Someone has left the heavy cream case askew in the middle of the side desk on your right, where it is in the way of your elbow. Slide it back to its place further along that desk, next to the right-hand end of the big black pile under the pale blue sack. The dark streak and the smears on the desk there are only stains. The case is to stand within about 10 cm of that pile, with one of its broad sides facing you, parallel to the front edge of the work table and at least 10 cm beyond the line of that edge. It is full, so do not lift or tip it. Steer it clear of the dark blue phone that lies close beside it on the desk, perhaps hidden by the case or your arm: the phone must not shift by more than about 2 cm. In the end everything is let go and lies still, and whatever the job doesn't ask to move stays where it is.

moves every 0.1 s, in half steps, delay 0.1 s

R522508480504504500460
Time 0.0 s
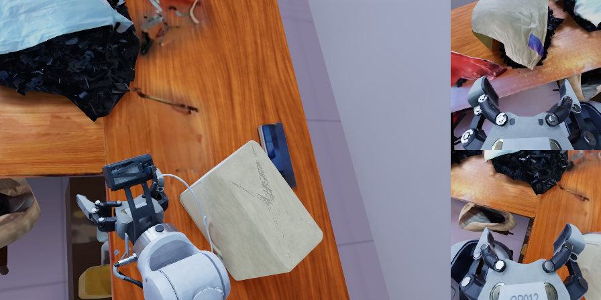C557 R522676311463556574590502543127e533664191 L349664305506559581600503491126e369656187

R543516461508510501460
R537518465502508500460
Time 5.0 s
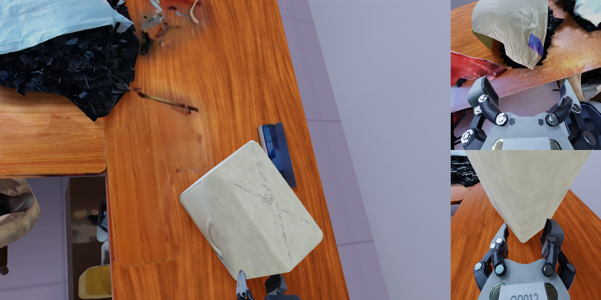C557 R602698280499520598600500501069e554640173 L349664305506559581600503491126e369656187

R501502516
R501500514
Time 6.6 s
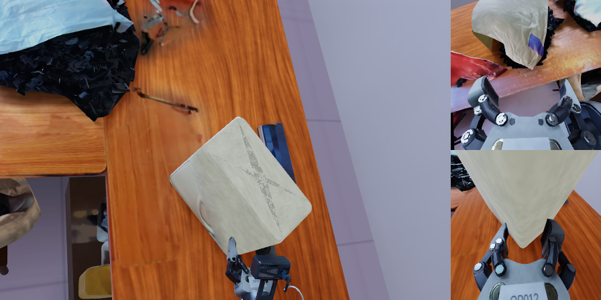C557 R597699297498521598600499502070e558644181 L349664305506559581600503491126e369656187

R468492547504494500500
R470490546502494500500
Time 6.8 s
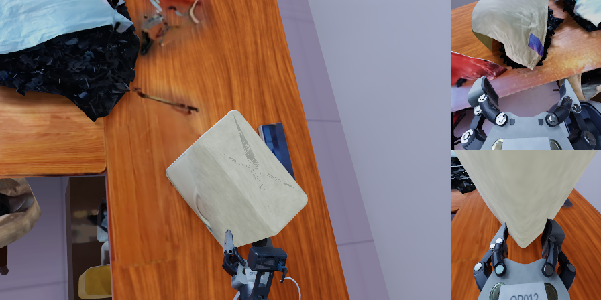C557 R595699301498521598600500503070e558645183 L349664305506559581600503491126e369656187

R470490546502494500500
R468490547504494500500
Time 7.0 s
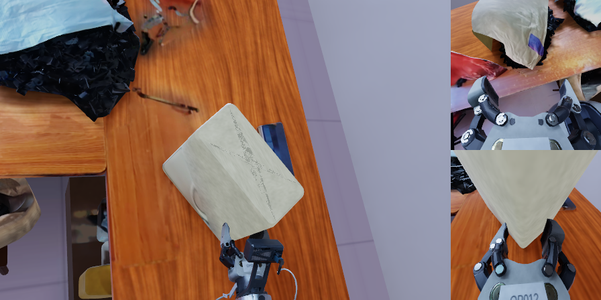C557 R593699305497521598600499503070e558646184 L349664305506559581600503491126e369656187

R468490547504492500500
R470490546502492500500
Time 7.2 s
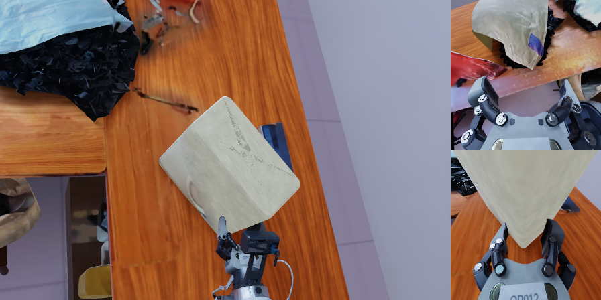C557 R591699308496521598600500504070e559647187 L349664305506559581600503491126e369656187

R474492544502494500500
R474492544502494500500
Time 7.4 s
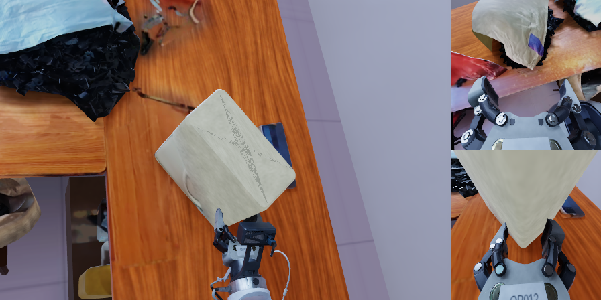C557 R589699312494521598600499506070e559648189 L349664305506559581600503491126e369656187

R472492546502494500500
R472492546502494500500e498518530
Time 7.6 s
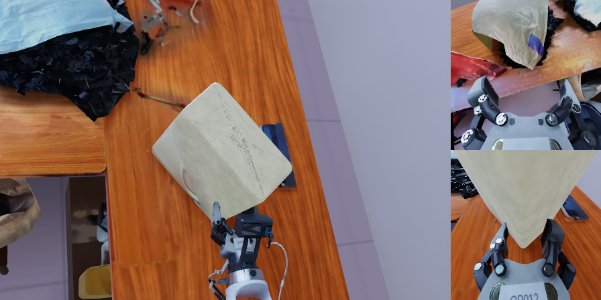C557 R587699316493521598600499507070e560649191 L349664305506559581600503491126e369656187

R474492546504492502500
R476492544504492502500
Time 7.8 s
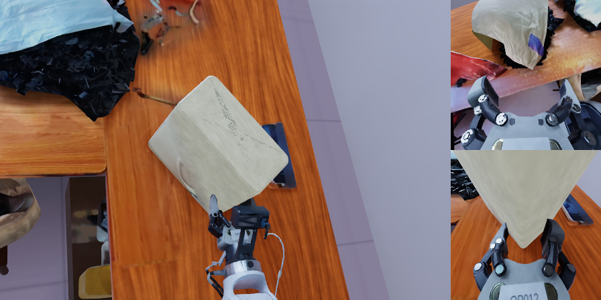C557 R586699320492521597600499508070e560650194 L349664305506559581600503491126e369656187

R478494544502492500500
R478494546502490500500
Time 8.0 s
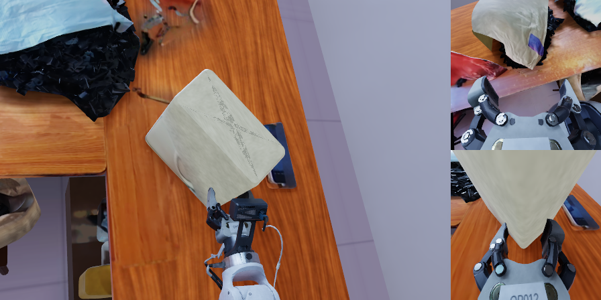C557 R584699324490520597599500510070e560651197 L349664305506559581600503491126e369656187

R482492547502488500500
R486492545502488500500
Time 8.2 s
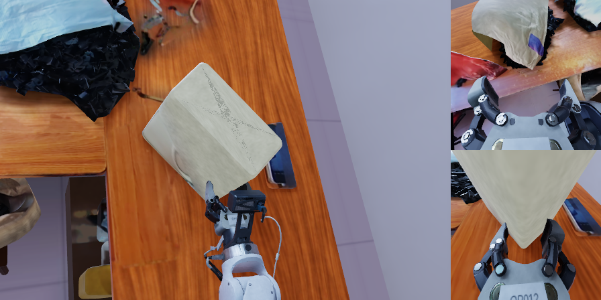C557 R583699328487520597599500513070e561652201 L349664305506559581600503491126e369656187

R490492529502492500500
R498492526502490500500
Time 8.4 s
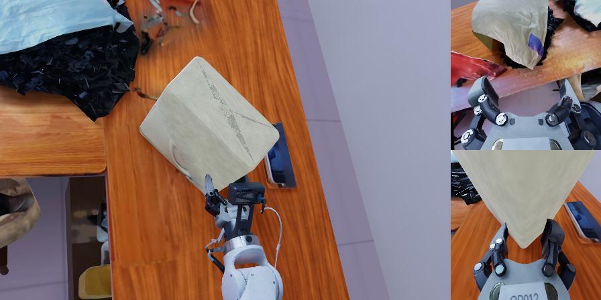C557 R583699331484520597599500516070e562652205 L349664305506559581600503491126e369656187

R502494528502488500500
R504494528500490500500
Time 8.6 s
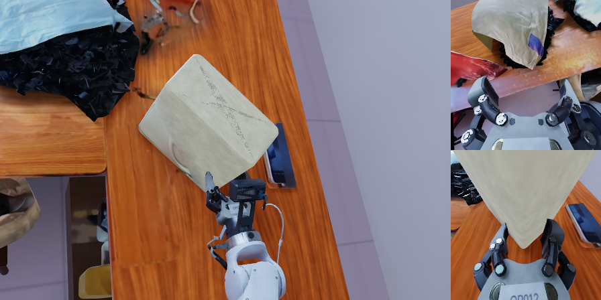C557 R583699333481520596598500520070e563652208 L349664305506559581600503491126e369656187

R500494518
R503494514502496500500
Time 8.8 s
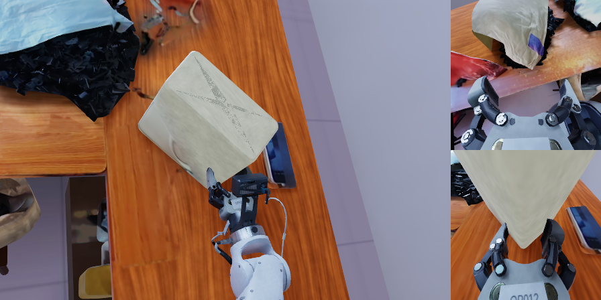C557 R583698335478521595597500523070e565651211 L349664305506559581600503491126e369656187

R505494514
R507496515502496498500
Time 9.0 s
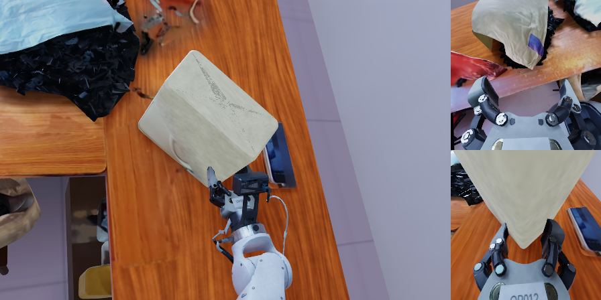C557 R584698336477520595597500524070e565651212 L349664305506559581600503491126e369656187

R507494515
R509494515
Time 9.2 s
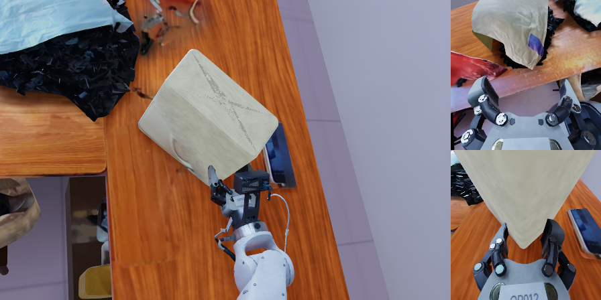C557 R584699337475520595597500525070e565651214 L349664305506559581600503491126e369656187

R509494515500498500500
R509494511
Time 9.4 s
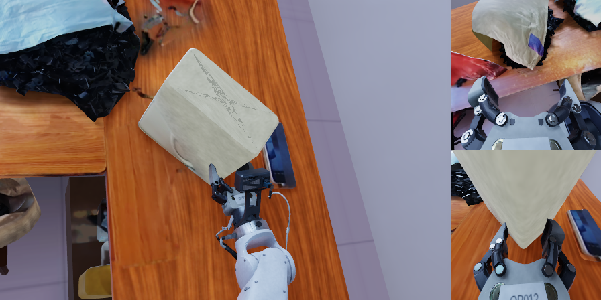C557 R584699338475520595597500526070e566651216 L349664305506559581600503491126e369656187

R507494509
R506494504
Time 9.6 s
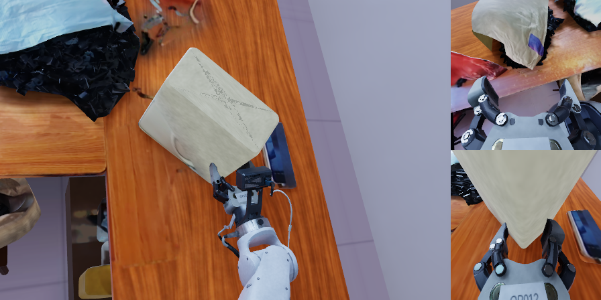C557 R585699338474520594596500527070e566650217 L349664305506559581600503491126e369656187

R504494504
R504494504
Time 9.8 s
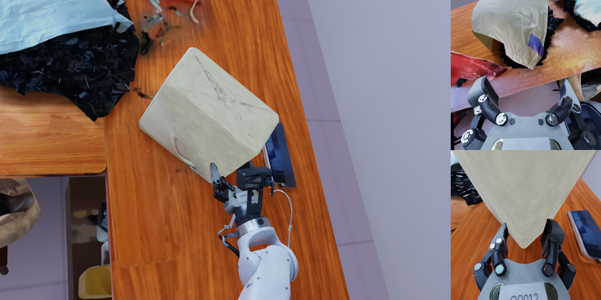C557 R585699338474520594596500527070e566650217 L349664305506559581600503491126e369656187

R504494504
R504494504
R504494504
R504494504
R511494509502504500500
R519494516502508500500
R526494522502512498500
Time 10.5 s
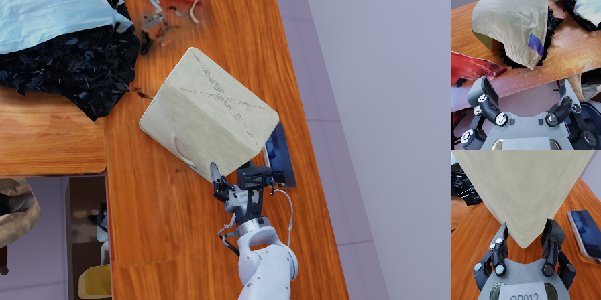C557 R586698339475520595597500526070e566650218 L349664305506559581600503491126e369656187

R530494525502514498500
R534494529502514500500
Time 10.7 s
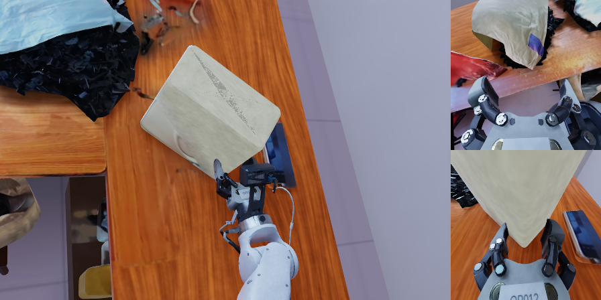C557 R589698342479520596598499521070e565651219 L349664305506559581600503491126e369656187

R535494533502516500500
R535496535502518500500
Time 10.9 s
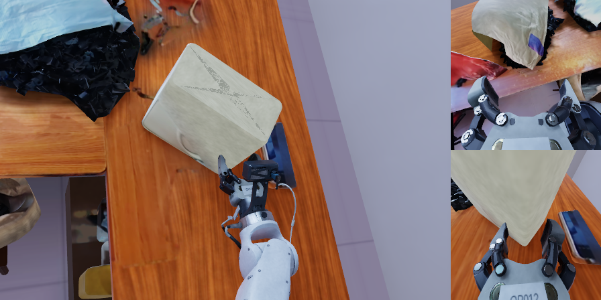C557 R591698344483520596598499518070e565651221 L349664305506559581600503491126e369656187

R531496535502516500500
R527496536500516500500
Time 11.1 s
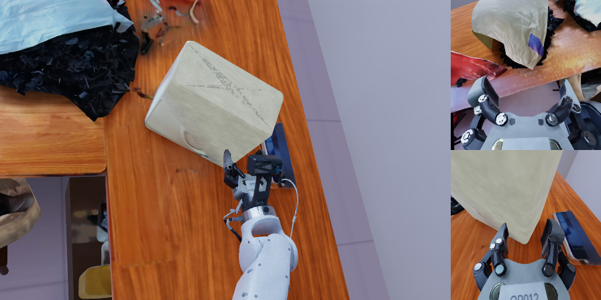C557 R594698347488520597599499512070e564652223 L349664305506559581600503491126e369656187

R527496536500516500500
R500500500500500500500
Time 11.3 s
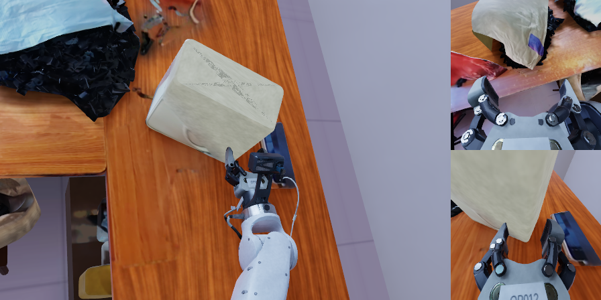C557 R596698348491520598600499510070e564652224 L349664305506559581600503491126e369656187

R500500500500500500500
R506504502498506500500
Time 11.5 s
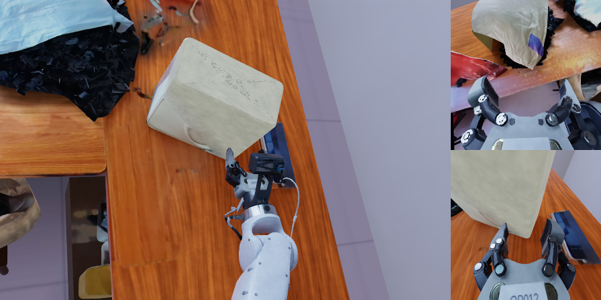C557 R596698347490520598600499510069e564652224 L349664305506559581600503491126e369656187

hold
R496500496e499502494
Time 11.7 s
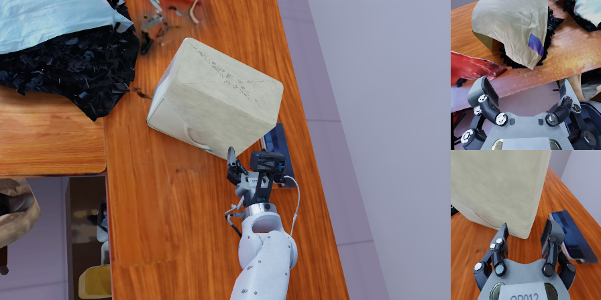C557 R596698348492520598600499508069e564652224 L349664305506559581600503491126e369656187

hold
hold
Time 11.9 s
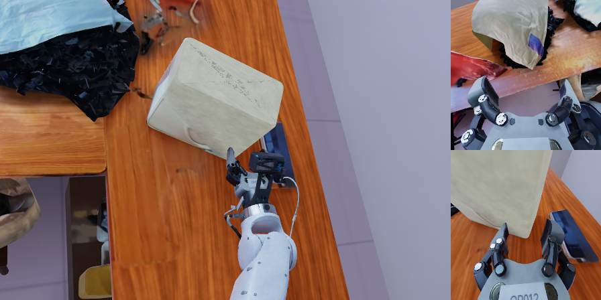C557 R596698347492520598600499508069e564652224 L349664305506559581600503491126e369656187

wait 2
R500502506
R501502512
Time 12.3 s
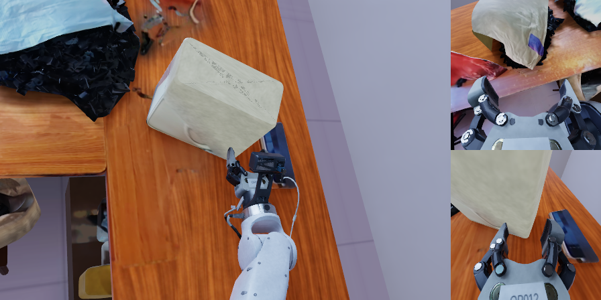C557 R596698348492520598600499508069e564652224 L349664305506559581600503491126e369656187

R503500514
R503498514
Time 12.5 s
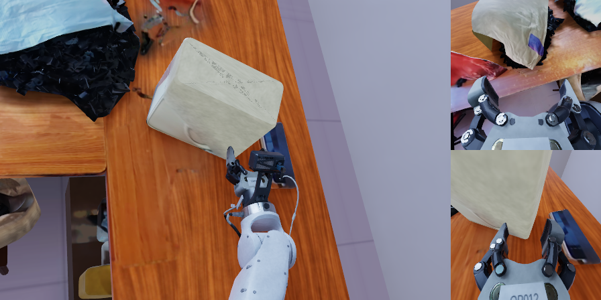C557 R596698349492521598600500508069e563652225 L349664305506559581600503491126e369656187

R505496512
R505496512502502500500
